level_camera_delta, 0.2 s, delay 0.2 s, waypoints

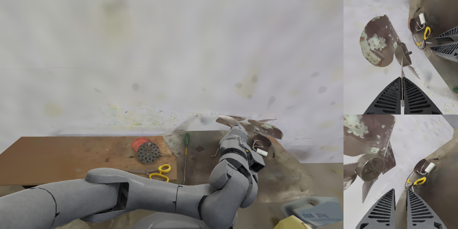R 334 552 462, 51 14 85, 45 79 -41, 30. L 278 394 459, 41 25 88, -44 90 -5, 3. Base. Camera 690, 0 58 81, 100 -1 0

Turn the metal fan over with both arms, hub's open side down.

R583517402464505478500 L500500500500500500497 B500500500
